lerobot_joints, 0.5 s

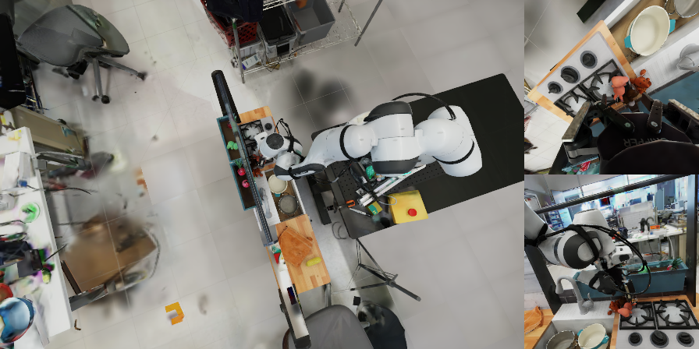R joints -5 53 -13 -99 21 159 1, 646 -224 224, 14 -8 -99, 54 84 0, 81. Camera 721 45 1360, -4 -15 -99, -96 27 0
{"j1.pos": -5.0, "j2.pos": 53.3, "j3.pos": -13.4, "j4.pos": -98.7, "j5.pos": 20.9, "j6.pos": 159.3, "j7.pos": 0.8, "grip.pos": 90}

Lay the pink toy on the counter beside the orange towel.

{"j1.pos": -7.2, "j2.pos": 55.6, "j3.pos": -11.6, "j4.pos": -96.6, "j5.pos": 19.5, "j6.pos": 160.2, "j7.pos": -3.1, "grip.pos": 64}
